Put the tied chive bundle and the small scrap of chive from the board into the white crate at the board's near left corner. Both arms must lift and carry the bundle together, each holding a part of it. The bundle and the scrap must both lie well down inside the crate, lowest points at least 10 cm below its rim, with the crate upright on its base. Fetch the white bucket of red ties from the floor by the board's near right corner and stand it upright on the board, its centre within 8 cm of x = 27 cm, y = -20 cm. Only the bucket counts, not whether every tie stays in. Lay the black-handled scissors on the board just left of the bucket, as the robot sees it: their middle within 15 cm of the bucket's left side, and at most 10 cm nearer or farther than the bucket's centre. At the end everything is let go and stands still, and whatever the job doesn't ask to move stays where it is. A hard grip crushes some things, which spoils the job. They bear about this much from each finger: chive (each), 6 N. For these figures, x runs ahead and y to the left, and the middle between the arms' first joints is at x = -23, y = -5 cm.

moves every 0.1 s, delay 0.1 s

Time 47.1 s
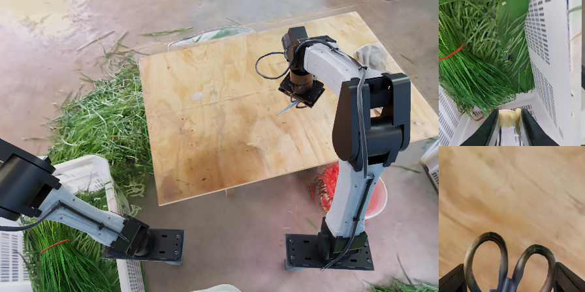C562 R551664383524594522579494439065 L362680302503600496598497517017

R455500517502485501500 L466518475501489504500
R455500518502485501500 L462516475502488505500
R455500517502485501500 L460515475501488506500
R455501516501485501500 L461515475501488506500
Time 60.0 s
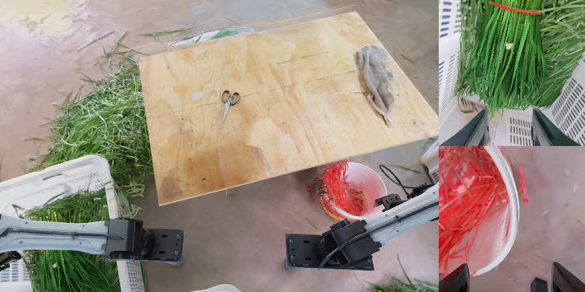C562 R636748312492599510534512407062 L329709265501600497576501565033

R516506507503501496500
R513505506502501497500
R512504505502501498500
R513503505502501498500
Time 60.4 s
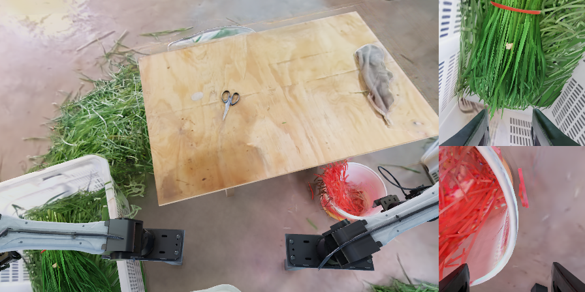C562 R637752313493599511534513407062 L329709265501600497576501565033

R514503506502501497500
R512503506502501497500
R512501506502501498500
R512498506502501498500
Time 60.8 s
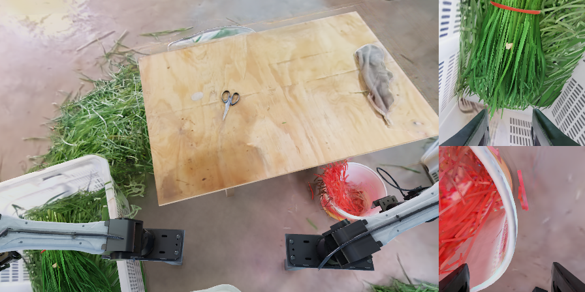C562 R637755313493599511534513407062 L330710265501600497576501565033

R513495506502501498500
R512494505502501498500
R511494505502501498500
R511494505502501498500
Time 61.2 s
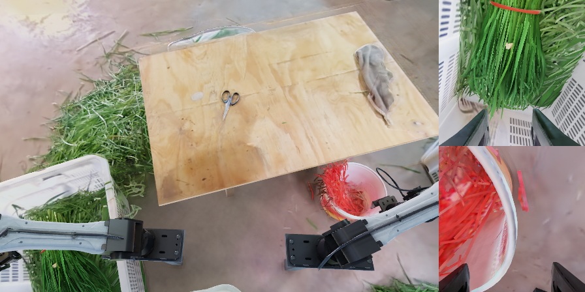C562 R638755313494599511534513407062 L330710265501600497576501565033

R510494505
R508495504
R505496502
R503496501
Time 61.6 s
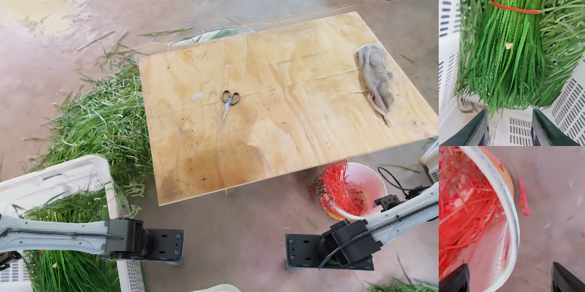C562 R640754314495599512534513407062 L330710265501600497576501565033

R502496500
R502497500
R503497500
R503497501
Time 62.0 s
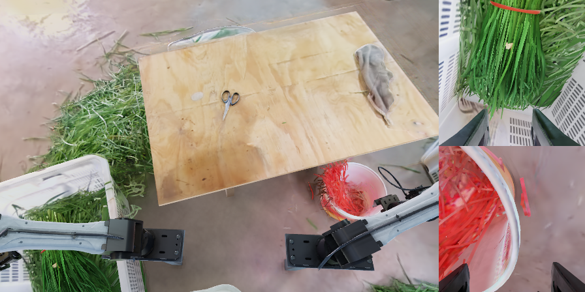C562 R639754314494599512534514407062 L330710264501600497576501565033

R503497501
R503497501
R503497501
R503497501
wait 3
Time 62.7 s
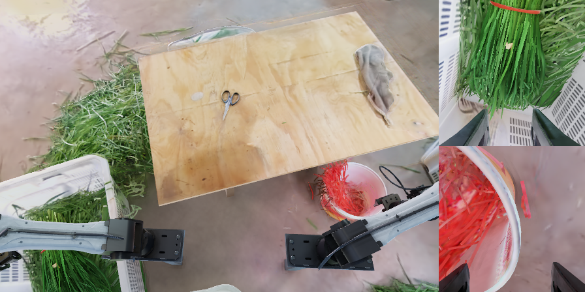C562 R640753315495599513534514407062 L330710264501600497576501565033

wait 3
R498511498
R498521496
R497531495
R493542493
R487544492
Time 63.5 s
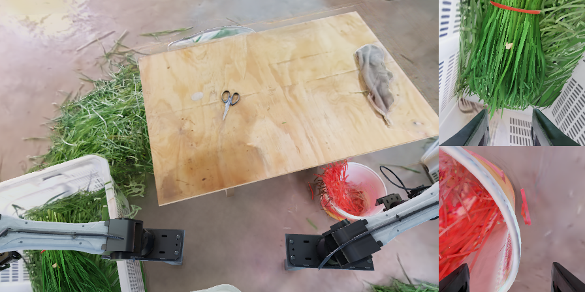C562 R643757315497599514534514407062 L330710264501600497576501565033

R486540493
R490535497
R493533500
R493533501
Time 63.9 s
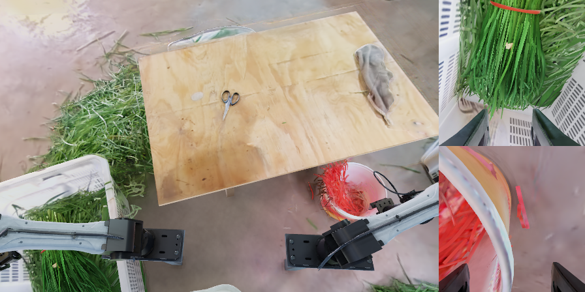C562 R641766315496599513534514407062 L330710264501600497576501565033

R490534499
R487527498
R486521497
R487515498499500502460
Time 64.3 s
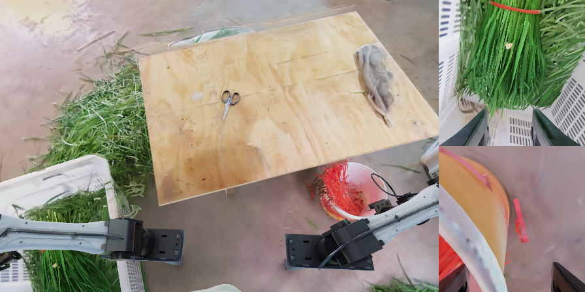C562 R642771315496599513533514407062 L330710264501600497576501565033

R488513498499500502460
R488513498499500502460
R488514495498500501477
R490514491497500501490
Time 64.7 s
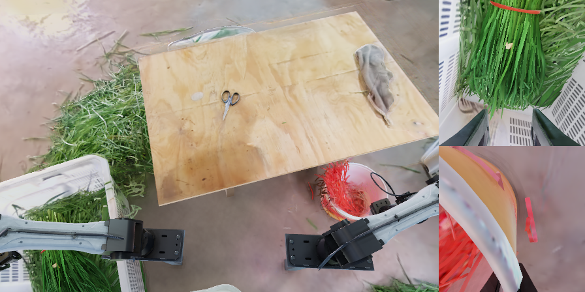C562 R641771316496599514534514407009 L330710264501600497576501565033

R488513493499500502491
R488513493499500502491
R488513494499500502491
R488505493
R488497491
R488487490
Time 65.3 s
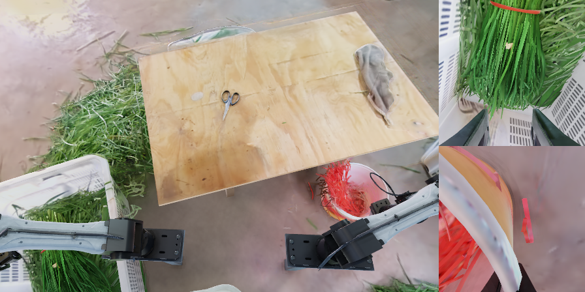C562 R641771316497599514535514407009 L330710264501600497576501565033

R491478489
R494469490500500503491
R502461497502500502492
R510465505505499500492
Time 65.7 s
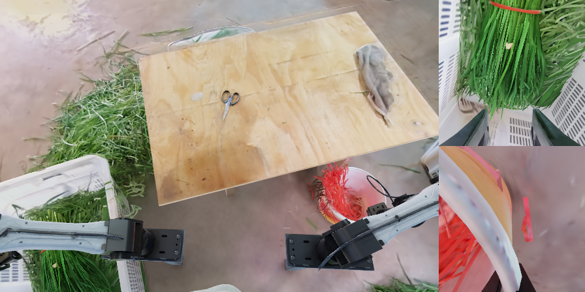C562 R635768309494600507533508406008 L330710264501600497576501565033

R516471512507499498492
R516478515508499498492
R512482513507499499492
R510484512507499500492
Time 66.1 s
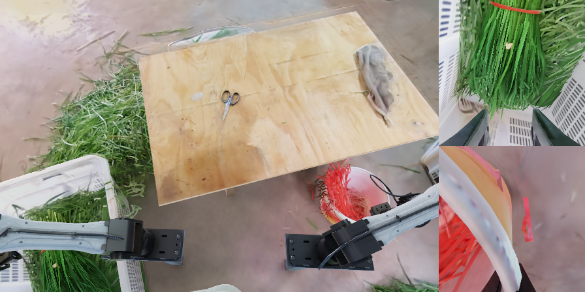C562 R637765309495600507533508406008 L330710264501600497576501565033

R509484512507499500492
R509485512507499500492
R507488512507499500492
R502493509506499500492
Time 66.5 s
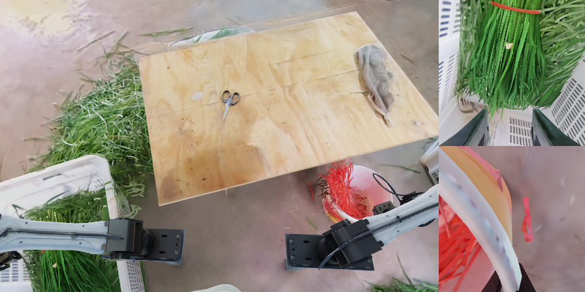C562 R640761311497599510533511406008 L330710264501600497576501565033

R497499505503499501492
R494502501
R496503500
R497503500
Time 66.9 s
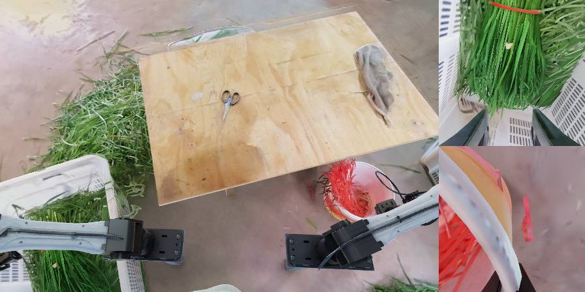C562 R640760312496599512534513407008 L330710264501600497576501565033

R498502500
R498502500
R499502499
R499502499
R499502499
R499502500
R499502499
R499502499
R499502499
R498502499
R498502499
R498502499
R498502499
R498502498
R501492488
R503482478
R508465464
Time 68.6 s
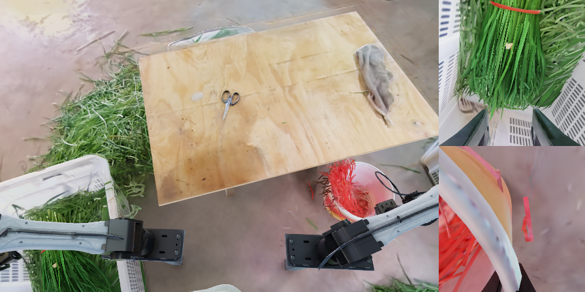C562 R638761310494599512533513407008 L330710264501600497576501565033

R518448456
R530435455502498496492
R535432456502496495492
R528432458501495496492
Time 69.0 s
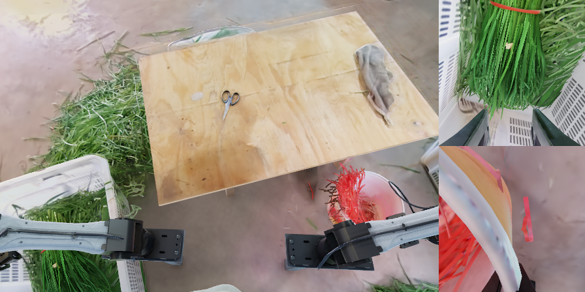C562 R643746294495599513529513405008 L330710264501600497576501565033

R514434459500494499492
R499431465500494502492
R492428470499494504492
R490423480499495503492
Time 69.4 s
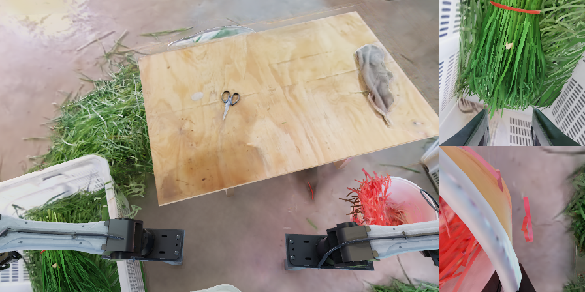C562 R650727282500599513531513406008 L330710264501600497576501565033

R491420487499495502492
R488418495499496501492
R484418500499497501492
R480419504
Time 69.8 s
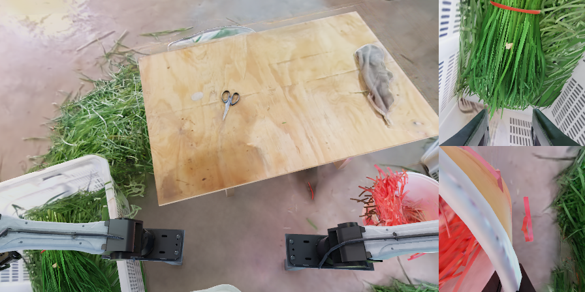C562 R651700279504599514534511407008 L330710264501600497576501565033

R478420506499499503492
R479421507499499502492
R482418509
R487415508499500499492
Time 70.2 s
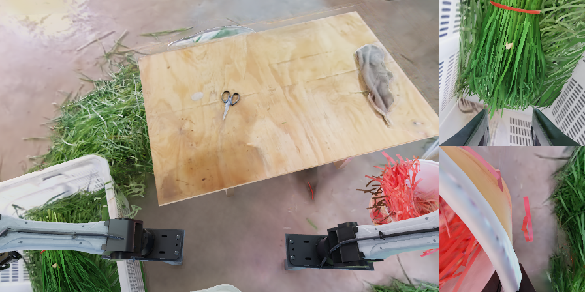C562 R646681281504599514535511407008 L330710264501600497576501565033

R488413508
R486413507498501498492
R483414507
R476418511498501500492
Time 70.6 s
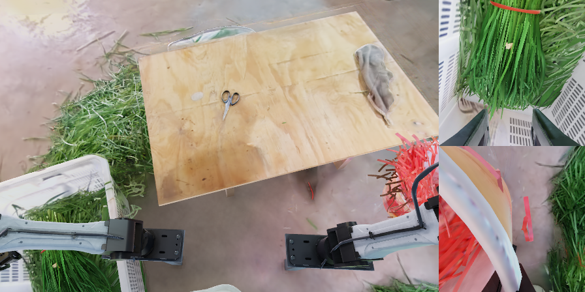C562 R647657284508599514536510407008 L330710264501600497576501565033

R471422515
R464438520498502501492
R460452523498502501492
R458469524497503502492
